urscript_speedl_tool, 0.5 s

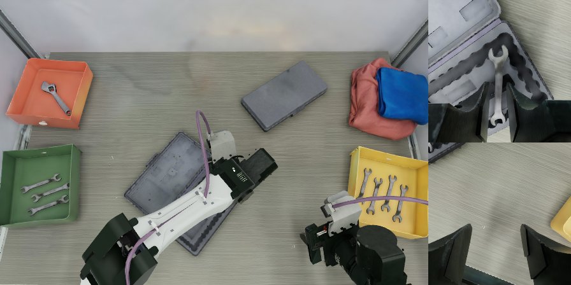R 230 726 76, -28 67 69, 93 0 38, 61. L 19 826 216, -20 84 50, 95 4 32, 21. Camera 863, 0 93 37, 100 0 0

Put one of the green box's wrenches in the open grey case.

speedl(in_tool([0.000, 0.000, 0.000, 0.00, 0.00, 0.00]), a=5) # right
rq_move(85) # right
speedl(in_tool([0.000, 0.002, -0.004, 0.00, 0.02, 0.00]), a=5) # left
rq_move(157) # left
